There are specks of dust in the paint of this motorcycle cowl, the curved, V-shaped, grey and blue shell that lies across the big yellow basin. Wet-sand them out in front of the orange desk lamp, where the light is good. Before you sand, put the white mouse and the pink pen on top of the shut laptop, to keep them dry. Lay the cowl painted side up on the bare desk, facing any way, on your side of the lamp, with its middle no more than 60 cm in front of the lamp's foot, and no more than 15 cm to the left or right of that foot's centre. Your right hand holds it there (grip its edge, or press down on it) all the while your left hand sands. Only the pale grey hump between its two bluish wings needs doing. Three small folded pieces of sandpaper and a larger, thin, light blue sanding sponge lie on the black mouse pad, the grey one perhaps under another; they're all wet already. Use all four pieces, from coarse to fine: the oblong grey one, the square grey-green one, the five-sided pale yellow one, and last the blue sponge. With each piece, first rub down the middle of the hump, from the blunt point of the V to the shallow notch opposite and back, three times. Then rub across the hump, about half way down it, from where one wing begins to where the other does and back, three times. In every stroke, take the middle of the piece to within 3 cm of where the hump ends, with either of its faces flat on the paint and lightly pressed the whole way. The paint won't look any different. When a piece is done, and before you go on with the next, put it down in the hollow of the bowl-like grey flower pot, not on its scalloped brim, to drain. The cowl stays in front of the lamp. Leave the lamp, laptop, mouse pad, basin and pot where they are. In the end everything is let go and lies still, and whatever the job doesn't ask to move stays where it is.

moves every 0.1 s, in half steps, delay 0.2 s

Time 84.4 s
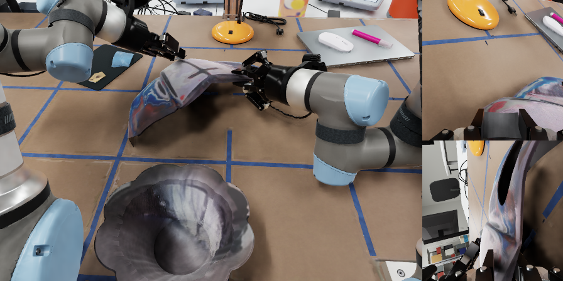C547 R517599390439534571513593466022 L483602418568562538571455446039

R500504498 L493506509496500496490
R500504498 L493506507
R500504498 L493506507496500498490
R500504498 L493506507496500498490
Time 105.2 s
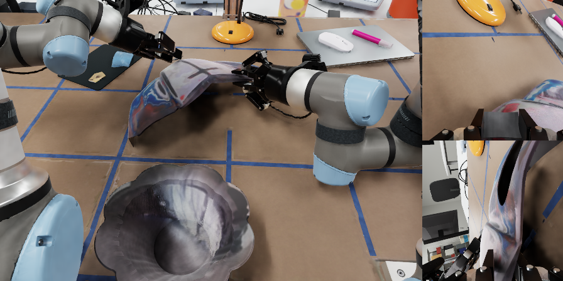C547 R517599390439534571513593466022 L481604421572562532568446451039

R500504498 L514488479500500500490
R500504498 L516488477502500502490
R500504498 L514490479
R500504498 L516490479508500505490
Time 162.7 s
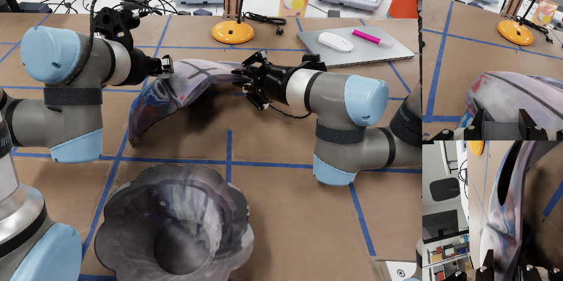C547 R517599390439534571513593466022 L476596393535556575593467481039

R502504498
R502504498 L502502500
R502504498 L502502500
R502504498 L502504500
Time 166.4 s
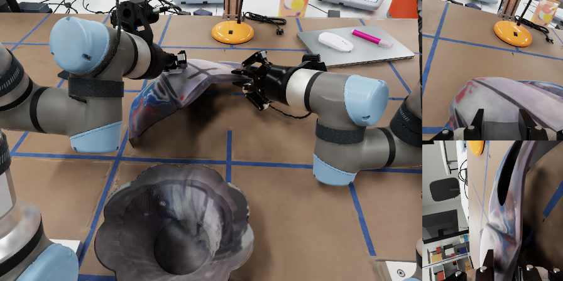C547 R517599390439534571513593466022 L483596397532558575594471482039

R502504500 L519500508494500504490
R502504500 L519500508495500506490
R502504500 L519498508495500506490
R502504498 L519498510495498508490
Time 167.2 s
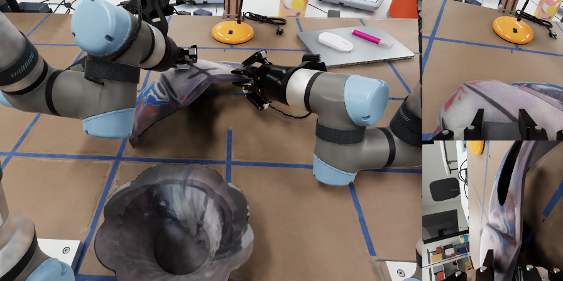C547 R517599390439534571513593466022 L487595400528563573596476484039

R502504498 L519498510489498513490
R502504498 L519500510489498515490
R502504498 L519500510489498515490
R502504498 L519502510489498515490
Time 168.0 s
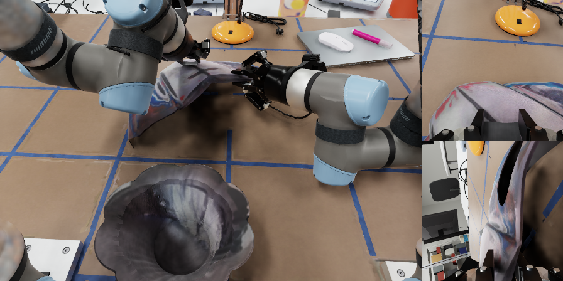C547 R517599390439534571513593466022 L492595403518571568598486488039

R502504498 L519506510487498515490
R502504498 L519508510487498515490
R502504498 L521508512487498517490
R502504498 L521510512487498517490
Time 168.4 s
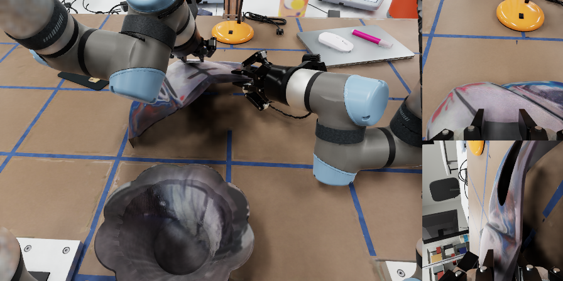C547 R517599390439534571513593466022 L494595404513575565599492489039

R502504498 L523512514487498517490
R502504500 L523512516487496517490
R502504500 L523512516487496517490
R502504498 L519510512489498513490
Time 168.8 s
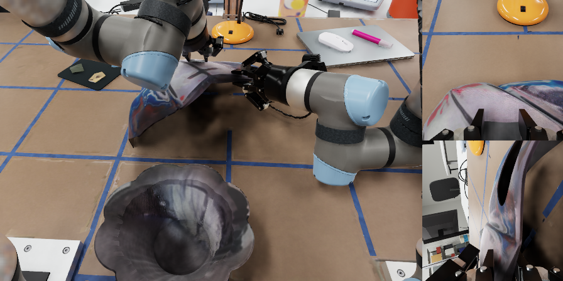C547 R517599390439534571513593466022 L496596406507579561600498490039

R502504498 L519510512491498511490
R502504498 L519510512491498511490
R502504498 L517510511491498511490
R502504498 L517512511493498511490
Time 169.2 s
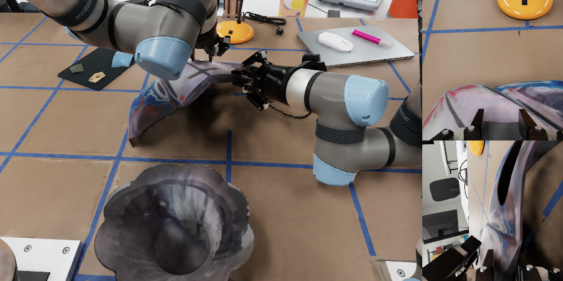C547 R517599390439534571513593466022 L498597407502582557600504492039

R502504498 L517510511493498509490
R502504500 L515510509493498509490
R502504500 L515510509493498507490
R502504498 L513510507495498506490
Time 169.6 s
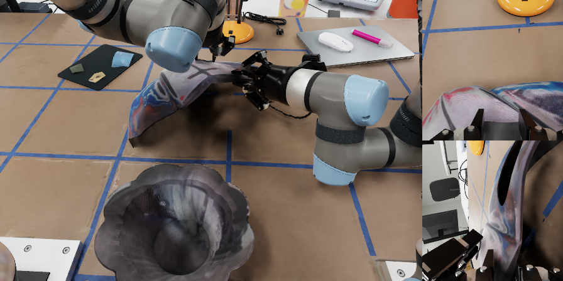C547 R517599390439534571513593466022 L500598409498584555599508492039

R502504498 L511510507495500506490
R502504498 L510510505494500504490
R502504498 L510508505496500504490
R502504498 L508508505
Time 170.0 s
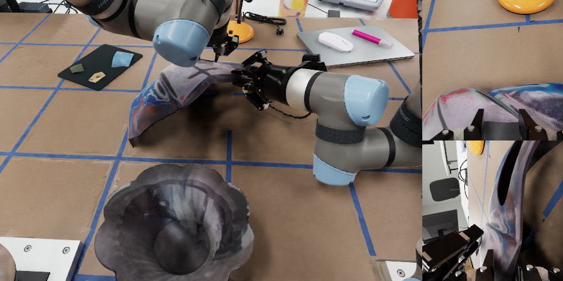C547 R517599390439534571513593466022 L502598410495585553599510493039

R502504500 L508508503496500504490
R502504498 L508508503
R502504498 L508508503496498504490
R502504498 L508508503
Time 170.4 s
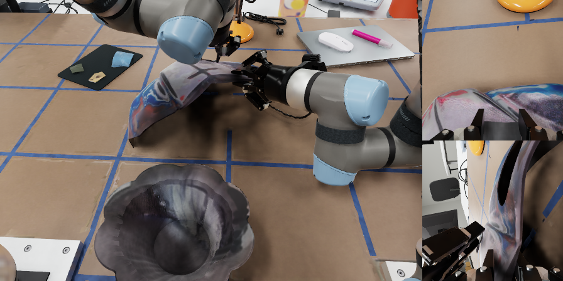C547 R517599390439534571513593466022 L503599410494586551599511493039

R502504498 L506508503
R502504498 L506508503496500502490
R502504500 L506508503
R502504500 L506508503496500502490
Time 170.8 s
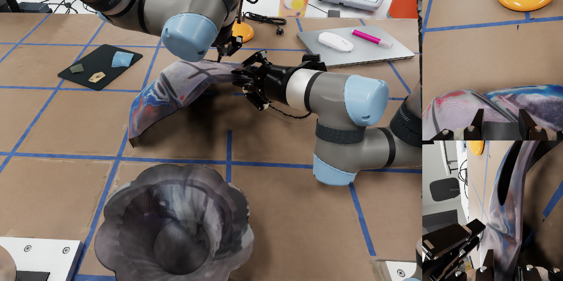C547 R517599390439534571513593466022 L503599411492586551599513493039

R502504498 L508508503
R502504498 L508508503496500504490
R502504498 L506506501
R502504498 L504506502
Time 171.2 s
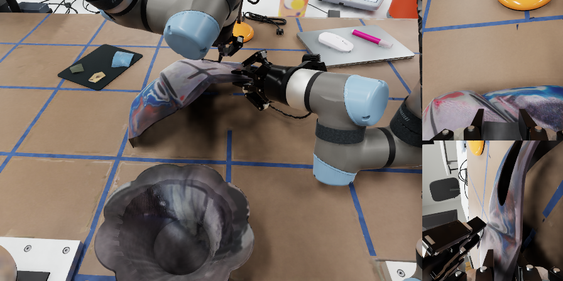C547 R517599390439534571513593466022 L504600411492586550599513493039

R502504498 L504506500
R502504498 L502504500
R502504500 L502504500
R502504498 L502504500
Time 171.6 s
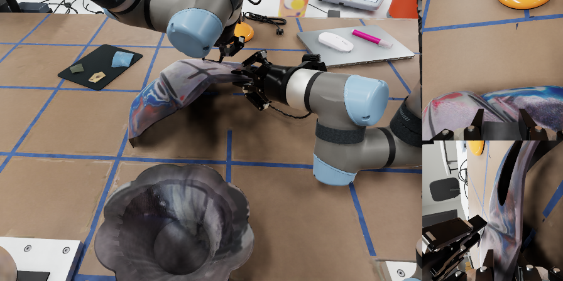C547 R517599390439534571513593466022 L504600412491587549599515493039

R502504498 L502504500
R502504498 L502504500
R502504498 L502504498
R502504500
R502504498
R502504498
R502504498
R502504498 L498502496502500498490
R502504498 L494500495
R502504498 L489496489505502494490
R502504500 L483494485505502492490
R502504500 L481494484507502491490
R502504500 L476492482507502489490
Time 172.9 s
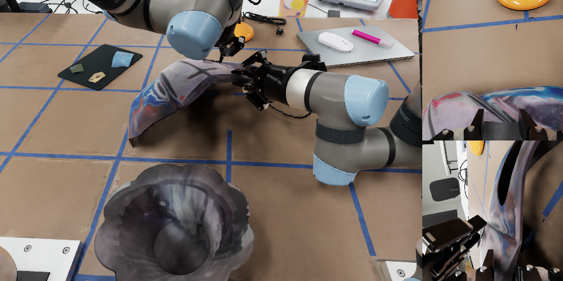C547 R517599390439534571513593466022 L504600411492586550599514493039

R502504500 L474492482509502489490
R502504498 L477492484507502491490
R502504498 L477494484507502489490
R502504498 L477494484509502489490
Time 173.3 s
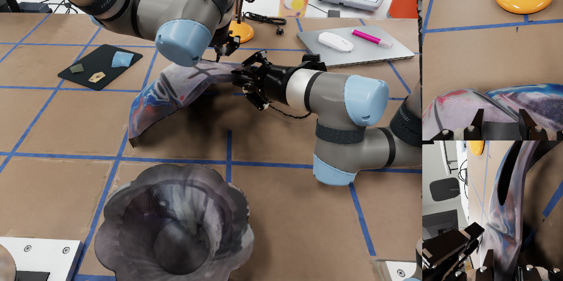C547 R517599390439534571513593466022 L502599410496585553599509492039

R502504500 L481496486507502491490
R502504500 L479496484507502489490
R502504500 L477496484509502489490
R502504500 L479498484507502489490
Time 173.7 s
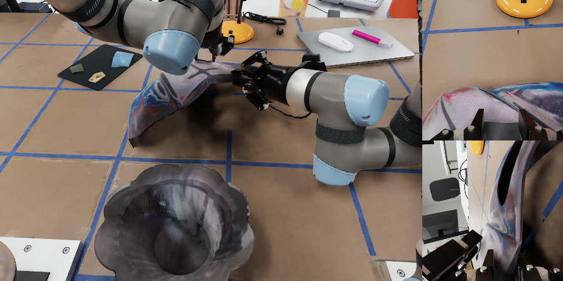C547 R517599390439534571513593466022 L500597408500583556600505492039

R502504498 L479498484507502489490
R502504498 L476498482509502487490
R502504498 L476498482509502487490
R502504500 L476498482511502485490
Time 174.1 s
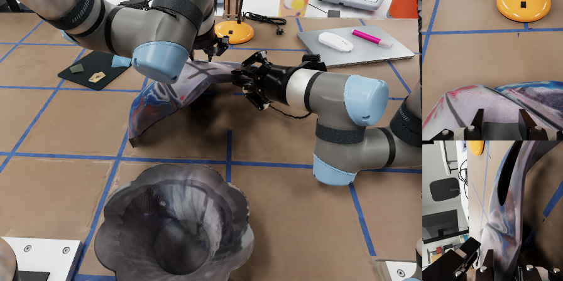C547 R517599390439534571513593466022 L498596407505580559600501491039

R502504500 L477498484511502485490
R502504500 L479498484511502485490
R502504500 L479500484509502485490
R502504498 L481500486509502485490
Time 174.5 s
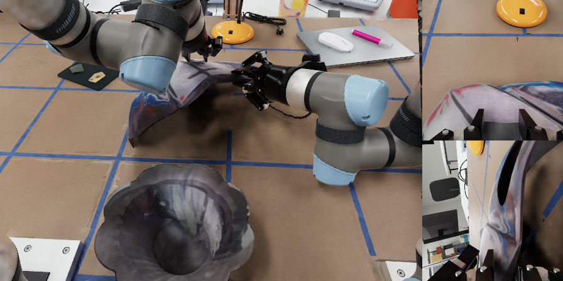C547 R517599390439534571513593466022 L495595405510577563599495490039

R502504498 L481500486509502485490
R502504498 L481502486509504485490
R502504500 L481502486511504485490
R502504500 L483504485511504485490
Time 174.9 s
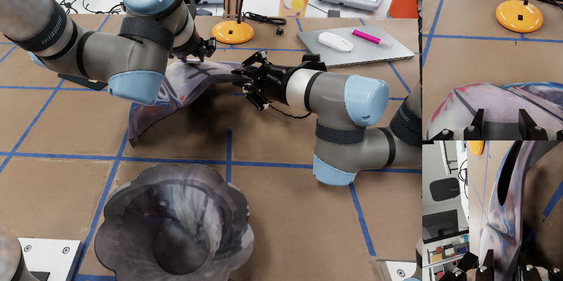C547 R517599390439534571513593466022 L493595404516573566599489489039

R502504500 L483504487511502485490
R502504500 L483504487511502485490
R502504498 L481506488509502485490
R502504498 L481506486509502487490
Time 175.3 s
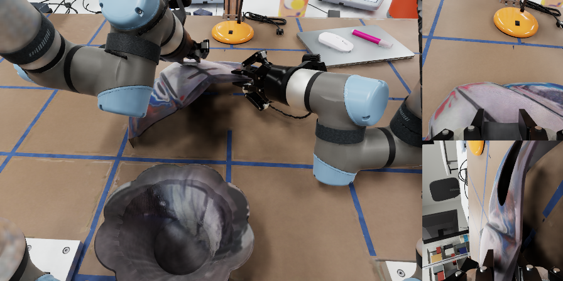C547 R517599390439534571513593466022 L491595402521569569598484486039

R502504498 L479506486509502487490
R502504500 L479506484509502487490
R502504500 L477508484507502487490
R502504500 L476508482507502487490
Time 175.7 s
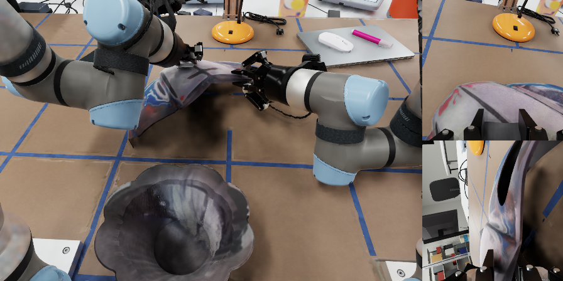C547 R517599390439534571513593466022 L489595401526564572596478485039

R502504500 L474508482507502489490
R502504498 L472508480505502490490
R502504498 L477508484503502494490
R502504498 L477508484503500494490
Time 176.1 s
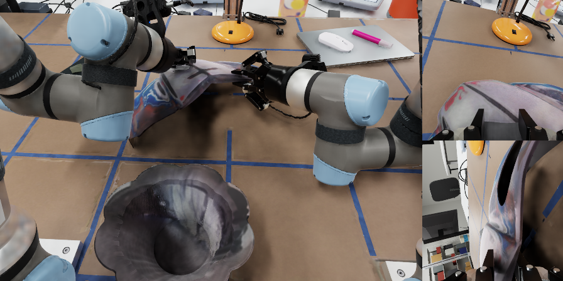C547 R517599390439534571513593466022 L486595399530560574595474483039

R502504500 L479508486
R502504500 L479508486501500494490
R502504500 L479508486
R502504500 L481508486
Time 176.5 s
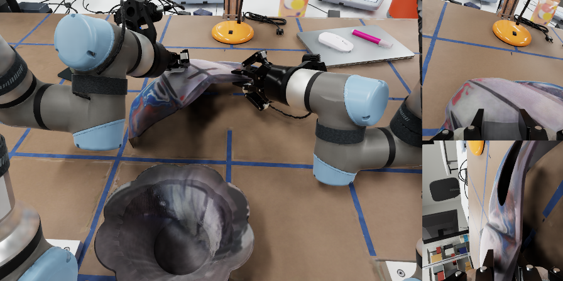C547 R517599390439534571513593466022 L484596397532558575594472482039

R502504498 L481508488
R502504498 L483508487500500498490
R502504498 L485508489500500498490
R502504500 L485506489
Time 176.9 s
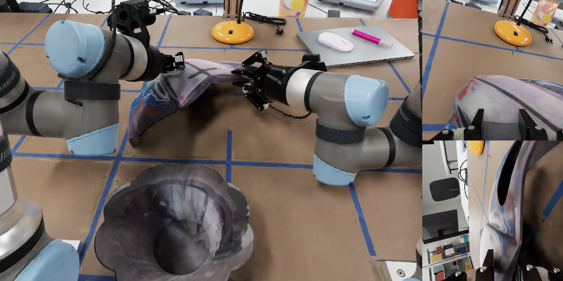C547 R517599390439534571513593466022 L482596396533557575594470482039

R502504500 L487506491500502498490
R502504500 L487506491
R502504500 L489506493
R502504498 L489506493
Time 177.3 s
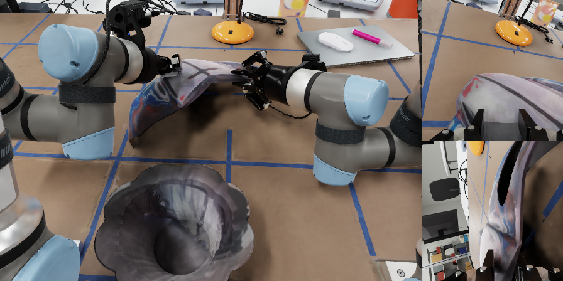C547 R517599390439534571513593466022 L480597395534556575593469481039

R502504498 L491506493
R502504498 L491506493500500498490
R502504500 L492506495
R502504500 L492506495
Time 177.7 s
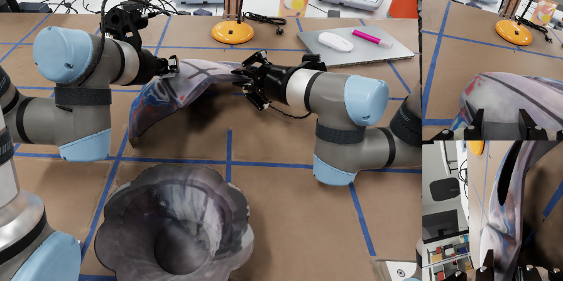C547 R517599390439534571513593466022 L479597394534556575593469481039

R502504500 L492506495
R502504500 L494506495
R502504498 L494506495
R502504498 L494506495
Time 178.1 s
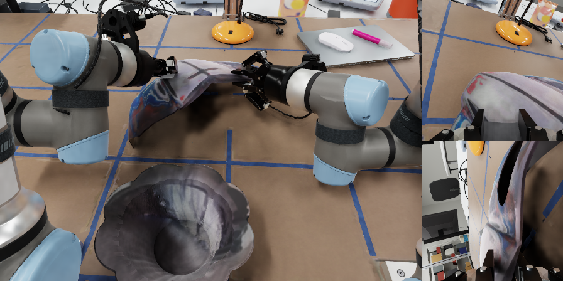C547 R517599390439534571513593466022 L478597394535556575593468481039

R502504498 L494506495
R502504500 L492506495
R502504500 L494506495
R502504500 L494504495
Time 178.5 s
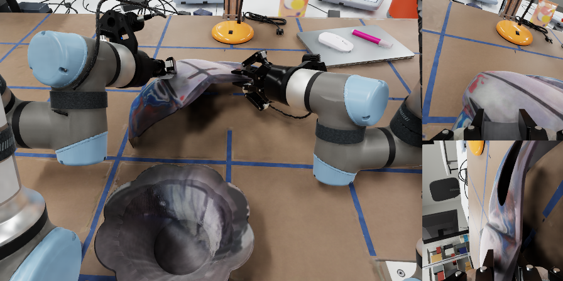C547 R517599390439534571513593466022 L477597393535556576593468481039

R502504500 L496504496
R502504498 L498504496
R502504498 L498504498
R502504498 L498504498
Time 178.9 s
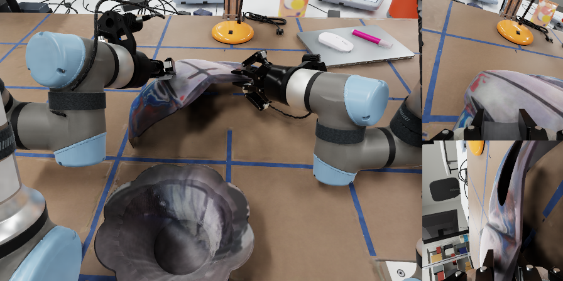C547 R517599390439534571513593466022 L477597393535556575593468481039

R502504500
R502504500
R502504500
R502504500 L498502498
R502504498
R502504498
R502504498
R502504500 L502500500
R502504500 L504498502
R502504500 L508498505
R502504500 L511496507
R502504498 L515496509
R502504498 L515496509
R502504498 L517496509500500502490
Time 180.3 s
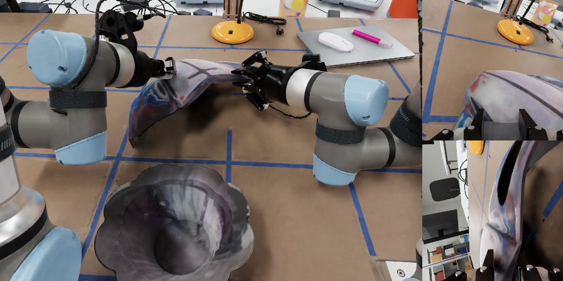C547 R517599390439534571513593466022 L477597393535556575593468481039

R502504500 L517496509
R502504500 L517496509
R502504500 L517496509498500502490
R502504498 L517496509
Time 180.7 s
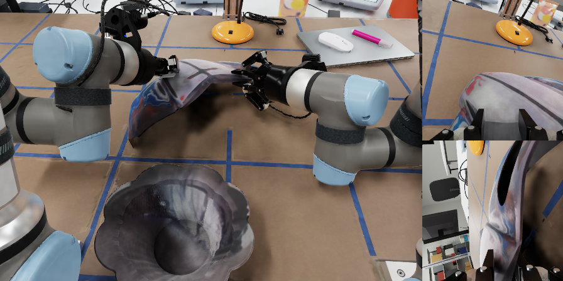C547 R517599390439534571513593466022 L479597394534556575593469481039

R502504498 L517496509498498502490
R502504498 L517496509
R502504500 L517496509498498504490
R502504500 L517496511
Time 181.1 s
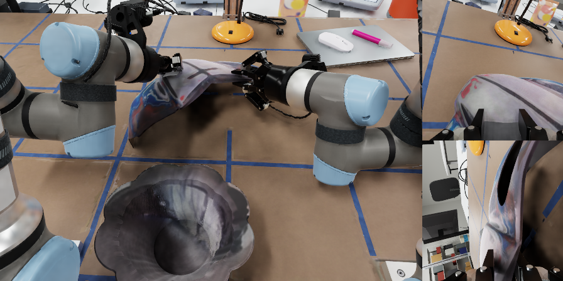C547 R517599390439534571513593466022 L481596395533557575593469482039

R502504500 L519494510
R502504500 L523494514499500506490
R502504498 L523494512499500506490
R502504498 L523494514499500506490
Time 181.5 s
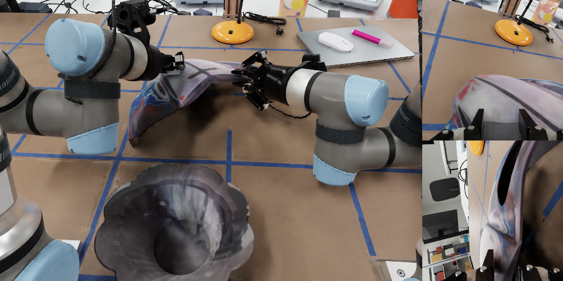C547 R517599390439534571513593466022 L482596396533558575594470482039

R502504498 L523494512497500506490
R502504500 L519496512497500506490
R502504500 L519496510497500506490
R502504500 L517496511497498506490
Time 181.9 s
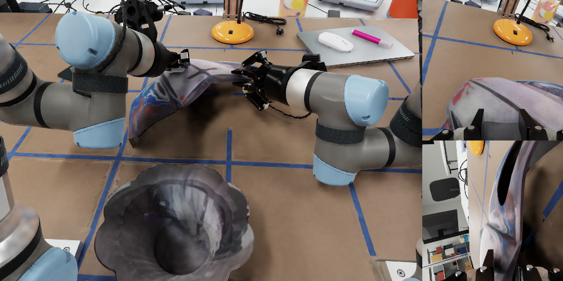C547 R517599390439534571513593466022 L484596398531559574595472483039

R502504500 L517494511497498506490
R502504498 L517494511495498508490
R502504498 L519494512493498509490
R502504498 L519496512493498511490
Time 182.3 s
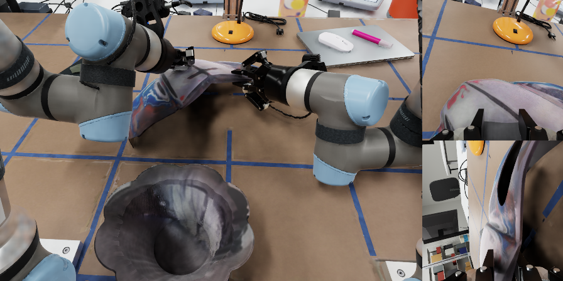C547 R517599390439534571513593466022 L486595399529561574595475484039

R502504500 L519496512491498513490
R502504500 L519496512491498513490
R502504500 L521498512491498513490
R502504500 L521500512489498515490
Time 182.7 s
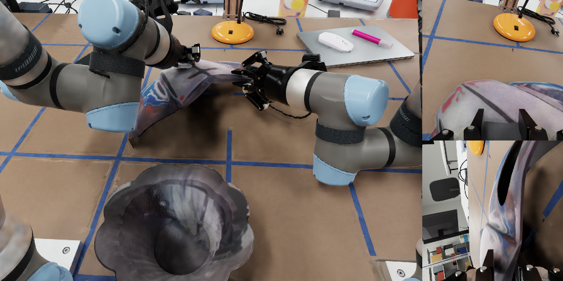C547 R517599390439534571513593466022 L488595400526565572596478485039

R502504498 L521500510489498515490
R502504498 L519502510489498515490
R502504498 L519504510489498515490
R502504500 L519504510489498515490
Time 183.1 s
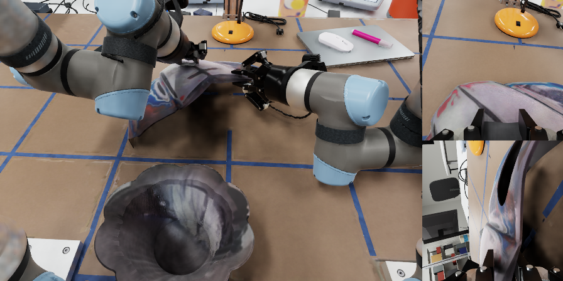C547 R517599390439534571513593466022 L491595402521569569598484487039

R502504500 L517504511489498515490
R502504500 L519504510487498517490
R502504498 L521506512487498517490
R502504498 L525508514486498521490
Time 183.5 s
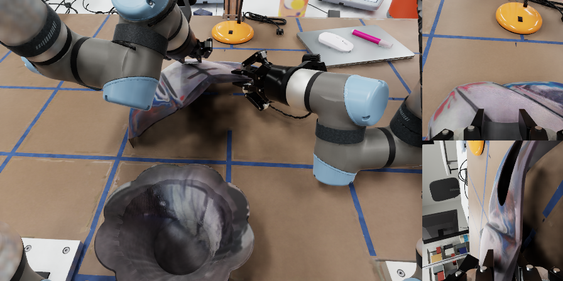C547 R517599390439534571513593466022 L492595403517572567599488488039

R502504498 L525508514486498519490
R502504500 L523508514486498519490
R502504500 L523510514485496517490
R502504500 L523510516485496517490
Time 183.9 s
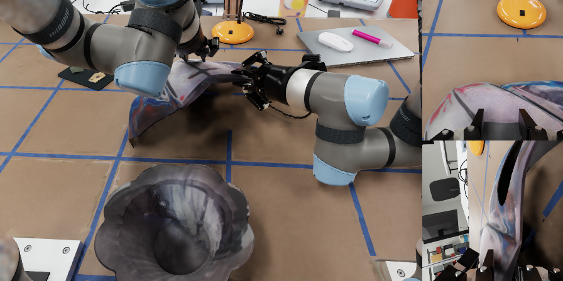C547 R517599390439534571513593466022 L495596405511577563599495490039

R502504500 L523510516487496517490
R502504498 L519508512489498513490
R502504498 L519508512491498513490
R502504498 L519508512491498511490
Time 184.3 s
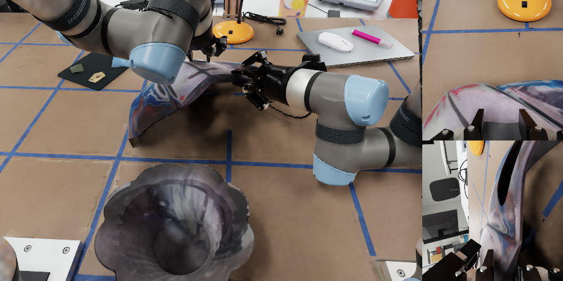C547 R517599390439534571513593466022 L497597407504581558600501491039

R502504500 L517510513493498511490
R502504500 L517512513493498509490
R502504500 L517512511493498509490
R502504500 L515510509493498509490
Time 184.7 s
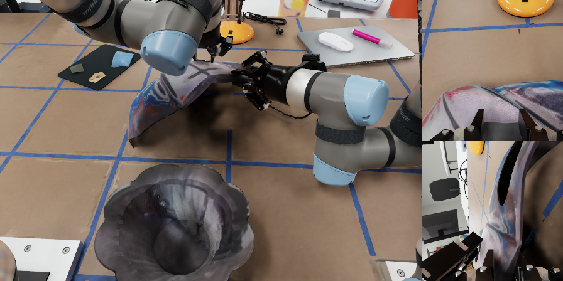C547 R517599390439534571513593466022 L499598408500583555599506492039

R502504498 L515512509493498507490
R502504498 L513510507495498506490
R502504498 L510510505495500506490
R502504498 L510510505496500504490
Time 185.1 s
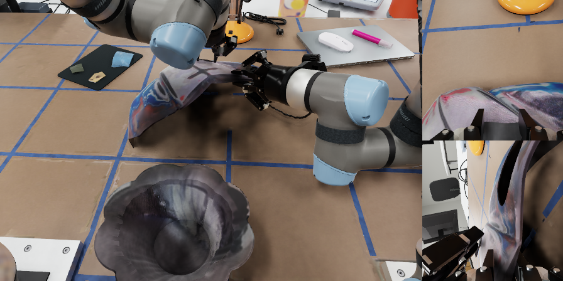C547 R517599390439534571513593466022 L501598409496585553599509493039

R502504500 L508508503496500504490
R502504500 L508508503
R502504500 L508508503496500504490
R502504500 L508508503
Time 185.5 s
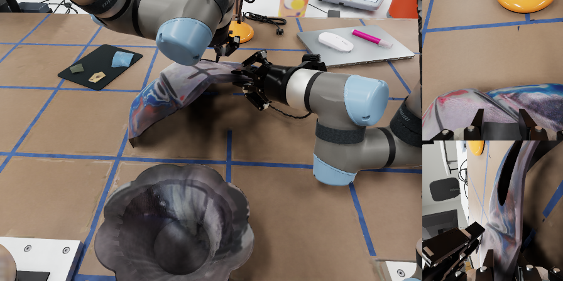C547 R517599390439534571513593466022 L502599410494585552599511493039

R502504498 L506508503496500504490
R502504498 L506506503
R502504498 L506506503496498502490
R502504500 L506506501
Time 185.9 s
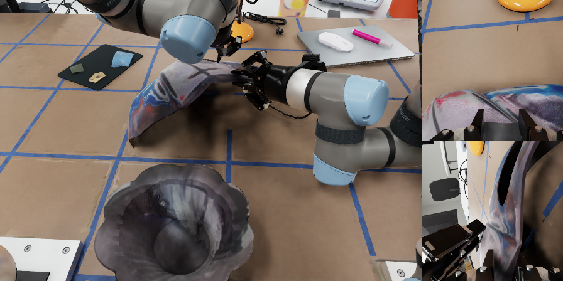C547 R517599390439534571513593466022 L503600411493586551599512493039

R502504500 L506506501496498502490
R502504500 L506506503
R502504500 L506506503
R502504498 L506506503496500502490
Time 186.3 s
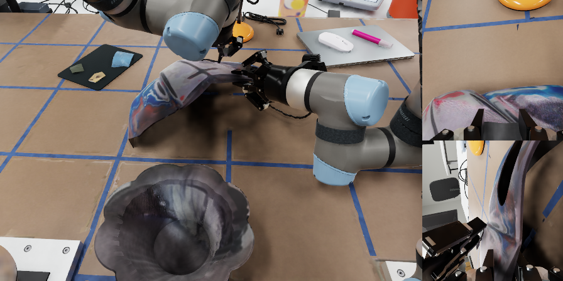C547 R517599390439534571513593466022 L504600411492586550599513493039

R502504498 L504506504
R502504498 L504504502
R502504498 L502504500
R502504500 L502504500
